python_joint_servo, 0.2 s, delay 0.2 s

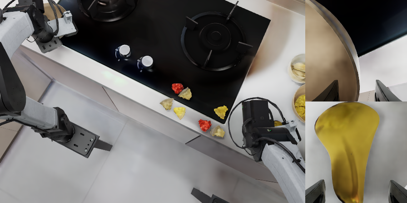R joints 27 87 45 -43 29 75, 258 -269 44, 29 -40 -87, -76 -65 5, 69. L joints 34 90 53 -36 -8 70, 253 505 53, 16 26 -95, -55 -78 -31, 40. Camera 44 10 813, 22 11 -97, 44 -90 0
right.servo_j([0.478, 1.526, 0.784, -0.745, 0.508, 1.303])
right.gripper.move(0.069)
left.servo_j([0.586, 1.571, 0.917, -0.631, -0.134, 1.220])
left.gripper.move(0.040)

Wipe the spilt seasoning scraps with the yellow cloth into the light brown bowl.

right.servo_j([0.478, 1.566, 0.745, -0.633, 0.504, 1.303])
right.gripper.move(0.068)
left.servo_j([0.595, 1.610, 0.893, -0.546, -0.116, 1.234])
